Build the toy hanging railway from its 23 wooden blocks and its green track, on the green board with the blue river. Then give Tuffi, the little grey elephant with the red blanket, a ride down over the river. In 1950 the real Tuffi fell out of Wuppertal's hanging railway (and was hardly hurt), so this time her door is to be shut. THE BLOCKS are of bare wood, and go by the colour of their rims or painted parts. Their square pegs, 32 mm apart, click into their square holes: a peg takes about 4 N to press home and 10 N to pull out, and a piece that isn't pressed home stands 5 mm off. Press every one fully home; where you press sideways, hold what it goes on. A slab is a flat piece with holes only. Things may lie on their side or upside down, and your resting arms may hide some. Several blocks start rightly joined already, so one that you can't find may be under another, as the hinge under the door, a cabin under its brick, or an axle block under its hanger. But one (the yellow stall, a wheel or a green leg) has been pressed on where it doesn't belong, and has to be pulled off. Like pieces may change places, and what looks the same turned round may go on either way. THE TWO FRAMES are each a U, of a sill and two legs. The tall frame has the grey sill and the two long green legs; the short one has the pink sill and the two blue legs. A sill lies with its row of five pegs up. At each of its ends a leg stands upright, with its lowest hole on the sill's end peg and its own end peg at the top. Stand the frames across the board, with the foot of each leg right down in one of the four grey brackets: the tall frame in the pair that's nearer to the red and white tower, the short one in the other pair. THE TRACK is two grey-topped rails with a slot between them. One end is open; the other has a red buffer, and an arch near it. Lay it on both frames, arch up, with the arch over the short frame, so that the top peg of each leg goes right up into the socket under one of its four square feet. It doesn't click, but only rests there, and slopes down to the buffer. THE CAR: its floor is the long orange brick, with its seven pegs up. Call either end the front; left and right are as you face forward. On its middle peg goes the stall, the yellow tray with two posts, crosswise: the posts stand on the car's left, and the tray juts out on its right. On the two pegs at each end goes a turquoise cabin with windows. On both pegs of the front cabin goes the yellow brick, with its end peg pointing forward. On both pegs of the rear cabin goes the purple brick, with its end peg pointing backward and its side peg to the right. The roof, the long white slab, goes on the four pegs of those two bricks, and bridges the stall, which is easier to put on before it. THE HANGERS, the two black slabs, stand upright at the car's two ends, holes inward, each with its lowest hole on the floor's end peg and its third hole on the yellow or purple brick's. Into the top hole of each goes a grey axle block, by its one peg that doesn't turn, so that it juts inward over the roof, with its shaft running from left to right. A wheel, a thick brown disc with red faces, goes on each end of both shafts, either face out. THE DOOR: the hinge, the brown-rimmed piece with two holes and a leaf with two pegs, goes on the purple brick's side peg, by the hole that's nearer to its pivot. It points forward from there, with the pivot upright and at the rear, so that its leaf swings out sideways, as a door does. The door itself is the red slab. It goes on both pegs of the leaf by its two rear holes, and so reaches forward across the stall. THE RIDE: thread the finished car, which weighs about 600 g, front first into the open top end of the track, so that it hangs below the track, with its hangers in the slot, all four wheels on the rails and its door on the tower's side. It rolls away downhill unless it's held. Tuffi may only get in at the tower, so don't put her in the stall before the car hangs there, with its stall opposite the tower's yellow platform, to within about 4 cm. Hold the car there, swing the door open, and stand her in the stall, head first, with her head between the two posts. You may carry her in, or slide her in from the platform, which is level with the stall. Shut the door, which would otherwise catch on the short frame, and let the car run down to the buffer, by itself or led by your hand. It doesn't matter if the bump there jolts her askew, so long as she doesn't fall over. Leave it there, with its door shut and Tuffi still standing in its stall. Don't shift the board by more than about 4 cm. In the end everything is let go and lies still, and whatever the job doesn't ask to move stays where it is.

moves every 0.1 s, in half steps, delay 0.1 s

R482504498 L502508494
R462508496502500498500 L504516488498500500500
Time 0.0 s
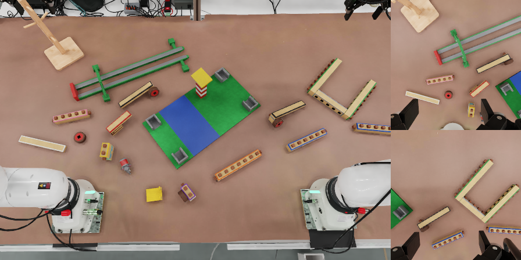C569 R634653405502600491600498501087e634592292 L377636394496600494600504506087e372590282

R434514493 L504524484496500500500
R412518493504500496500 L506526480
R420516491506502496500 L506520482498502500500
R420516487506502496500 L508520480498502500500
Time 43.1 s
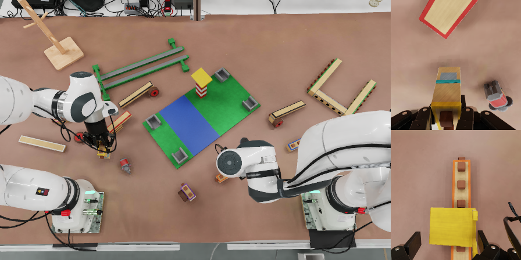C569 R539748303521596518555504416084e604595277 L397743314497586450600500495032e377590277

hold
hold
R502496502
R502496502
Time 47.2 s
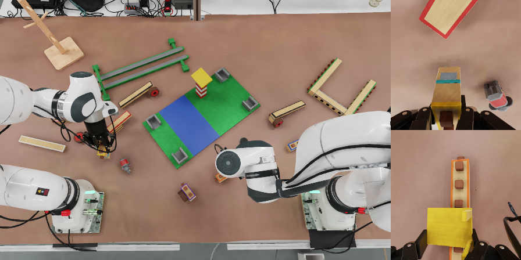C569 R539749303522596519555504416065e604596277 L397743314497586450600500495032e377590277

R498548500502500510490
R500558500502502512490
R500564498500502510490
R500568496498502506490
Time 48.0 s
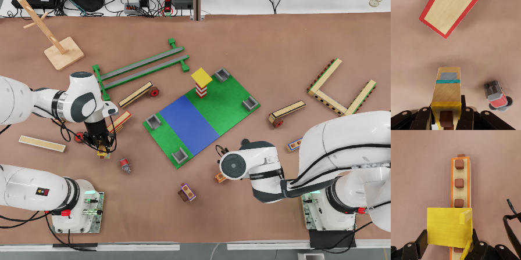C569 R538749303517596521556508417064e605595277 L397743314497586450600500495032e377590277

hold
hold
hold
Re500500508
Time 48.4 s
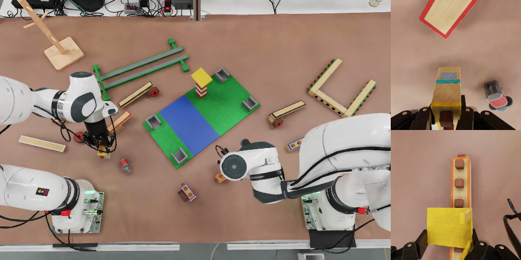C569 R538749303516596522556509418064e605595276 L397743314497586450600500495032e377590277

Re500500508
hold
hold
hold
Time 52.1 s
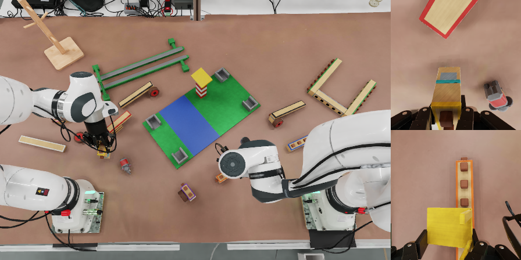C569 R537745304517596521555508417064e607594276 L397743314497586450600500495032e377590277

R506502496
R504502498
hold
hold
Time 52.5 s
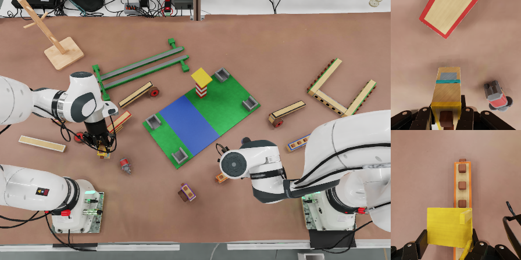C569 R539745303518596521555508417064e608594276 L397743314497586450600500495032e377590277

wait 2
R500500498496498504490
R502500496494496504490
R504500496490496506490
R504500498490496508490
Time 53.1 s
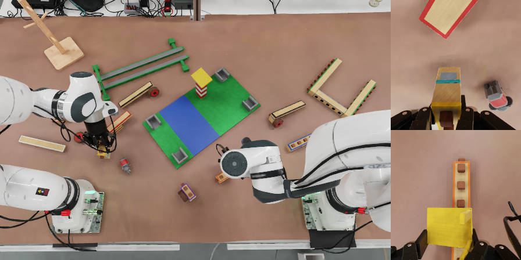C569 R539745302517597519556506418064e609594276 L397743314497586450600500495032e377590277

R504502502492498508490
R502504506496498506490
R500506508
R498508506
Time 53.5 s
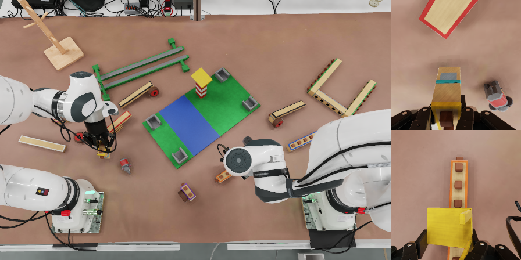C569 R540745301515598516558504418064e610593277 L397743314497586450600500495032e377590277

R496506508
R496506508
R496506508
R496506508
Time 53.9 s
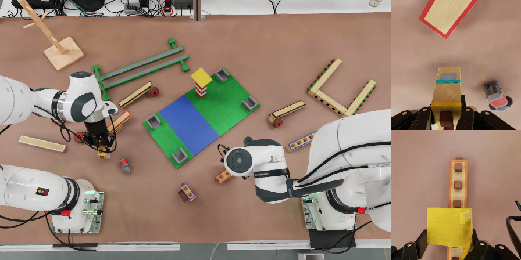C569 R540745301515598516558504418064e610593277 L397743314497586450600500495032e377590277

R498506508
R500506508
R500504506
R498504502
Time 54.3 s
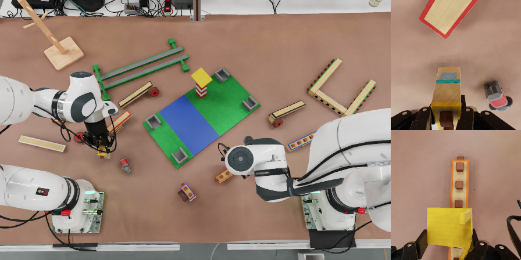C569 R540746302514598515557505418064e610593277 L397743314497586450600500495032e377590277

hold
hold
hold
hold
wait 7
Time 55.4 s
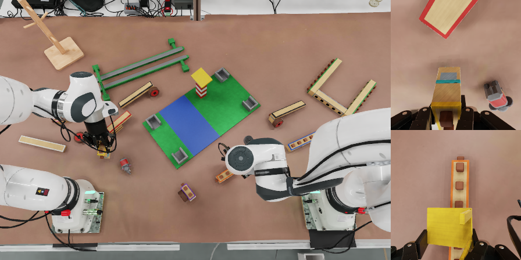C569 R540746302514598515557505418064e610593277 L397743314497586450600500495032e377590277

hold
R496498500
R496498500
R496494500
R498490502
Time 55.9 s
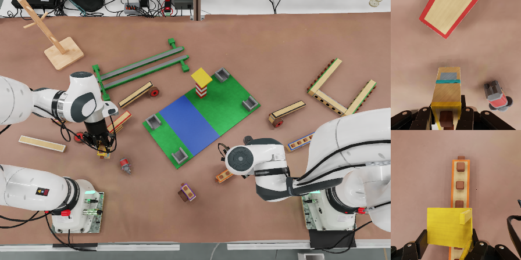C569 R539746302514598515558505419064e610593277 L397743314497586450600500495032e377590277

R500492502504502498490
R502492502506502496490
R504494500510502494490
R506496500512504492490
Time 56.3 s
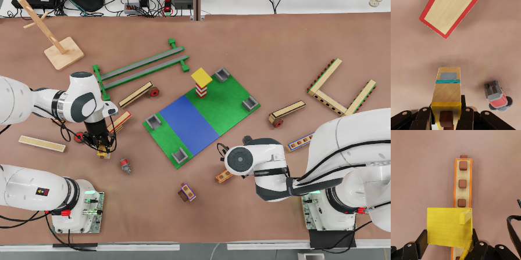C569 R538746302513598517559506419064e610593277 L397743314497586450600500495032e377590277

R506496500512504492490
R506498500512504492490
R506500502510504494490
R506504504506504494490
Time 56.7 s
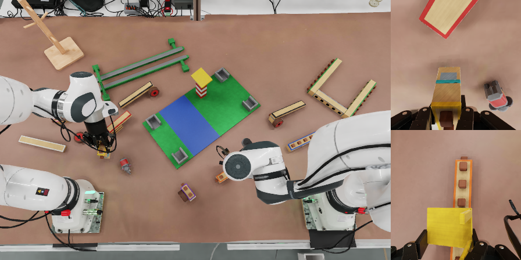C569 R538746302515596522559509420064e609594276 L397743314497586450600500495032e377590277

R508504504504504496490
R508502504504504496490
R508500504504504496490
R506498504502504496490
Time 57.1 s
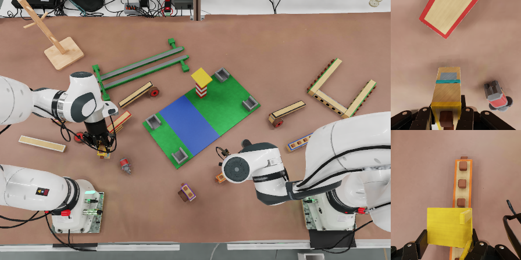C569 R538746302516596523559509420064e608594276 L397743314497586450600500495032e377590277

R506498504502504498490
R506496504502504498490
R506496502
R504496502
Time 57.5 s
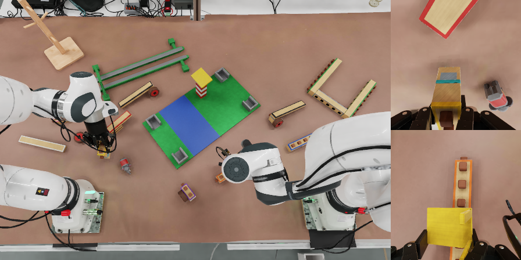C569 R539747302516596523559510420064e608594276 L397743314497586450600500495032e377590277

hold
hold
hold
hold
